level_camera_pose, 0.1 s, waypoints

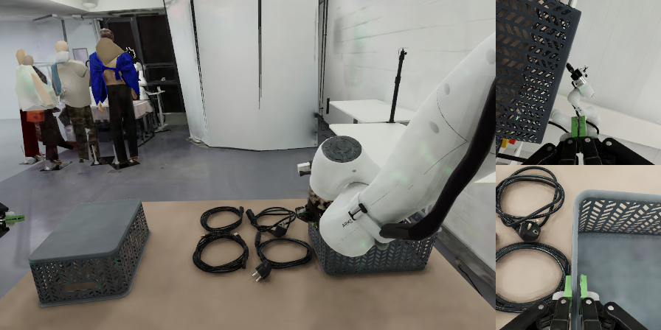R 182 436 676, 4 82 57, 100 -8 4, 4. L -640 382 650, 99 0 12, -5 -91 40, 0. Camera 554, -1 36 93, 100 3 0
R545609419504582557600492504004 L340595413599500512495409540000

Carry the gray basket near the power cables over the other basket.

R545596419504582557600492504000 L340596412599500512501400493000
